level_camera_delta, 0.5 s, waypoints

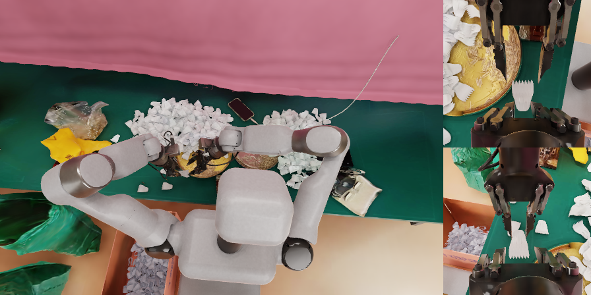R -124 1087 454, -61 79 -10, -16 0 99, 46. L -165 1112 446, 29 96 5, 16 0 -99, 25. Camera 1236, 2 89 46, 100 -2 0

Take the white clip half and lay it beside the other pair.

R500500499500500500501 L469500548505503486493
